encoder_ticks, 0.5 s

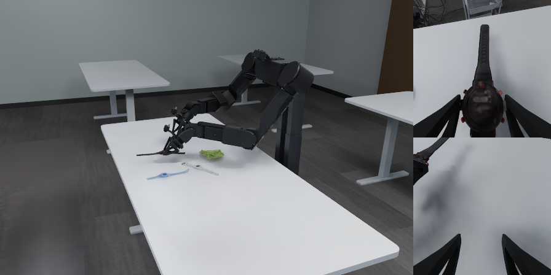R joints -18 41 33 -103 -43 -19 54, 462 -261 103, 64 16 -75, 24 -97 0, 52. L joints 33 11 -40 60 11 28 -44, 570 -86 69, 74 -17 -65, -23 -97 -1, 55. Camera 1017 1669 801, -34 -88 -34, -93 36 0
1842,2518,2423,872,1564,1835,2659,52,2423,2176,1590,2734,2172,2364,1544,55

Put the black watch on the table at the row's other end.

1842,2518,2423,872,1564,1835,2659,53,2457,2197,1551,2623,2254,2345,1616,13
